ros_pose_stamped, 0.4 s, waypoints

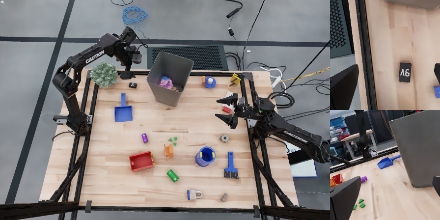R 73 -226 173, 19 98 -8, 94 -21 -25, 80. L 300 188 149, 7 -32 -94, -99 9 -10, 79. Camera -312 22 1031, 40 0 -92, 2 -100 0
right_pose: {position: {x: 0.0732, y: -0.2257, z: 0.1728}, orientation: {x: -0.625, y: -0.390, z: -0.463, w: 0.493}}
right_gripper: {position: 0.0798}
left_pose: {position: {x: 0.2999, y: 0.1884, z: 0.1485}, orientation: {x: 0.659, y: -0.733, z: 0.145, w: 0.084}}
left_gripper: {position: 0.0791}

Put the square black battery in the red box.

right_pose: {position: {x: 0.0732, y: -0.2257, z: 0.1726}, orientation: {x: -0.625, y: -0.390, z: -0.463, w: 0.493}}
left_pose: {position: {x: 0.2933, y: 0.2349, z: 0.0712}, orientation: {x: 0.622, y: -0.773, z: 0.079, w: 0.097}}
left_gripper: {position: 0.0798}
